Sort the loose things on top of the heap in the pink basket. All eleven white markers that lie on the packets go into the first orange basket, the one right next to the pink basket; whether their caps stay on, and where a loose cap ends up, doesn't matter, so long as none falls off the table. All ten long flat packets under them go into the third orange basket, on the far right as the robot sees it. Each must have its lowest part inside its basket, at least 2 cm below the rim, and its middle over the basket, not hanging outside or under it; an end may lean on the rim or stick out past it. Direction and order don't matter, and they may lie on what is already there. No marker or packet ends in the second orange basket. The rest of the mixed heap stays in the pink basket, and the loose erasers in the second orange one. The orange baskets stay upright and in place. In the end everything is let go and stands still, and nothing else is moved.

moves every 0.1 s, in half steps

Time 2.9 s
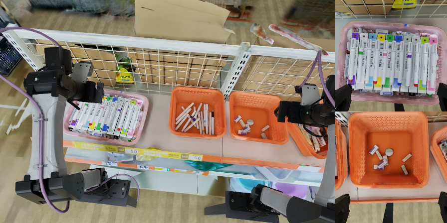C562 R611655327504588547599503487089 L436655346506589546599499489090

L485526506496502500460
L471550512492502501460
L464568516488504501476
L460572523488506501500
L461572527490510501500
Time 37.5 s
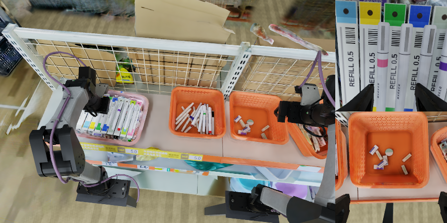C562 R611655327504588547599503487089 L434699352502598520599500488043

L496500498508504497500
L500498500508504497500
L504496502508504497500
L504494502508504497500
L504494500508504497500
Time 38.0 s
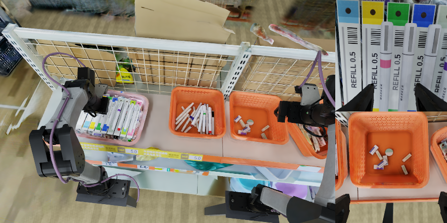C562 R611655327504588547599503487089 L434699352502598520599500488043

L504494500506504497500
L502494500506502497500
L500492502506502497500
L500496500
hold
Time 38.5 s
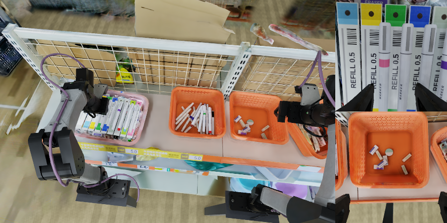C562 R611655327504588547599503487089 L434699352504597523599499486043

hold
hold
hold
L500520500500504500500
L500540500500510500500
L500546500500510500500
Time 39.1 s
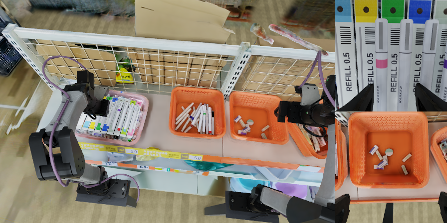C562 R611655327504588547599503487089 L434702351505597522599499484043

L498538504500506500500
L499524510
L499518510
L499516506
L498514502
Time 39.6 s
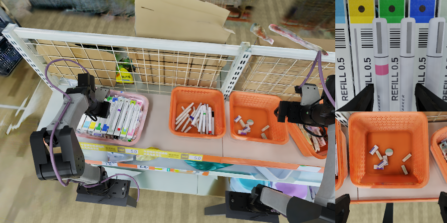C562 R611655327504588547599503487089 L434705352505597524598499482043

L500514500
L500514500
L500512500
L500510500
L500504500498500500477
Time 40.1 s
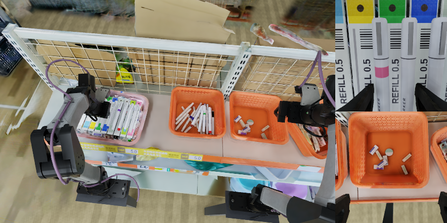C562 R611655327504588547599503487089 L434705352505597524598499482038

L500504500498500500477
L502504496498500500487
L501504494496500500495
L501504494496500500495
L501504494496500500495
L502480496496500500505
